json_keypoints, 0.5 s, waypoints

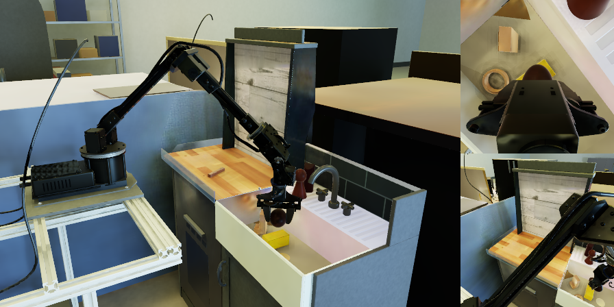R 343 -190 -10, 12 16 -98, 80 -60 0, 39. Camera -112 -847 421, 43 84 -33, 89 -45 -1
{"arm": {"points": [328.9, -209.1, 107.5, 319.6, -172.5, -10.2, 366.9, -208.1, -10.1]}}

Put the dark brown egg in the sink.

{"arm": {"points": [316.7, -254.7, 79.6, 322.0, -228.7, -37.9, 337.8, -241.1, -38.2]}}
